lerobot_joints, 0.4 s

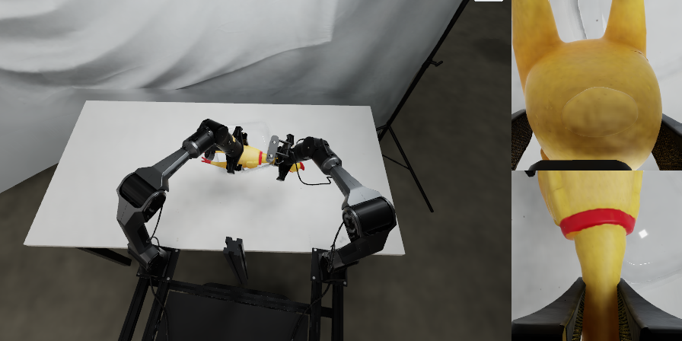R joints 19 92 -63 30 44 -79, 330 -99 171, 30 48 -83, 95 -22 21, 21. L joints -29 107 -90 -11 58 -111, 341 15 175, 20 -33 -92, 96 -14 26, 86. Camera -158 -43 991, 48 1 -88, 2 -100 0
{"right_j1.pos": 19.3, "right_j2.pos": 91.6, "right_j3.pos": -63.2, "right_j4.pos": 30.0, "right_j5.pos": 43.7, "right_j6.pos": -78.5, "right_grip.pos": 21, "left_j1.pos": -28.8, "left_j2.pos": 107.3, "left_j3.pos": -89.8, "left_j4.pos": -10.6, "left_j5.pos": 58.2, "left_j6.pos": -111.2, "left_grip.pos": 86}

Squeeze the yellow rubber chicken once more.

{"right_j1.pos": 19.1, "right_j2.pos": 91.7, "right_j3.pos": -63.3, "right_j4.pos": 30.0, "right_j5.pos": 43.8, "right_j6.pos": -78.6, "right_grip.pos": 0, "left_j1.pos": -28.7, "left_j2.pos": 107.5, "left_j3.pos": -90.3, "left_j4.pos": -10.6, "left_j5.pos": 58.7, "left_j6.pos": -111.0, "left_grip.pos": 40}
